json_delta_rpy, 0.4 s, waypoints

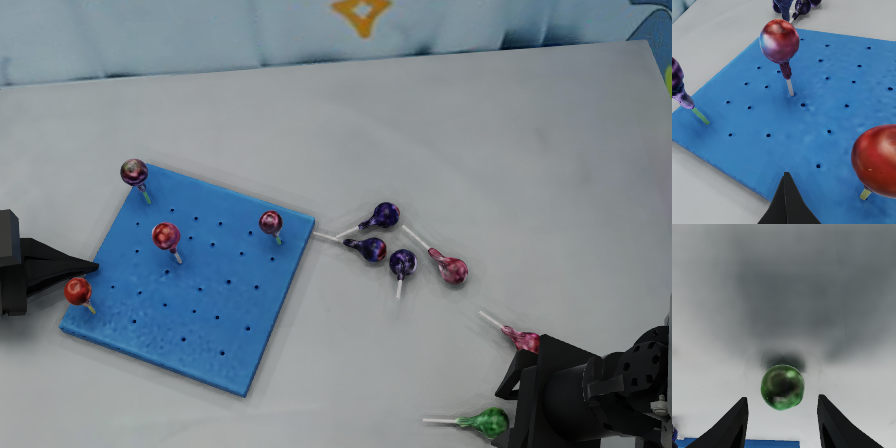R 319 -96 37, 13 39 -91, -95 31 0, 42. L 506 294 27, 14 -89 -43, -99 -9 -14, 0. Camera 159 73 770, 45 -4 -89, -9 -100 0

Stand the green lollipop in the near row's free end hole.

{"right": {"position": {"x": 0.5, "y": 3.1, "z": -17.5}, "rotation": {"roll": 0.1, "pitch": 0.6, "yaw": 0.0}}, "left": {"position": {"x": -0.7, "y": 1.9, "z": -2.6}, "rotation": {"roll": 0.8, "pitch": 1.0, "yaw": 0.0}}}
